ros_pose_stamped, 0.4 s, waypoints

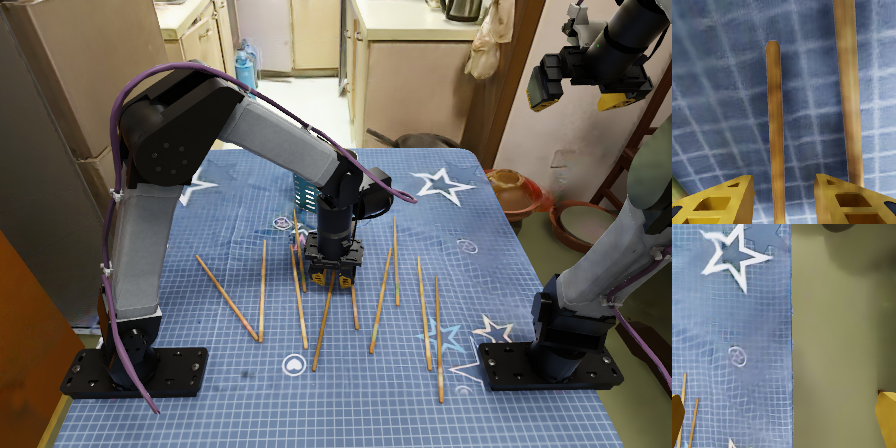R 276 -361 315, 47 -2 -88, -1 -100 2, 93. L 181 14 13, 0 1 -100, -17 -99 -1, 27. Camera -319 21 582, 76 -2 -65, -2 -100 0
right_pose: {position: {x: 0.2757, y: -0.3609, z: 0.3149}, orientation: {x: 0.970, y: -0.002, z: 0.243, w: 0.011}}
right_gripper: {position: 0.0930}
left_pose: {position: {x: 0.1807, y: 0.0143, z: 0.0131}, orientation: {x: -0.996, y: 0.084, z: 0.002, w: 0.006}}
left_gripper: {position: 0.0268}

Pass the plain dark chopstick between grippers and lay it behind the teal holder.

left_pose: {position: {x: 0.1811, y: 0.0137, z: 0.0133}, orientation: {x: -0.996, y: 0.084, z: 0.002, w: 0.005}}
left_gripper: {position: 0.0000}
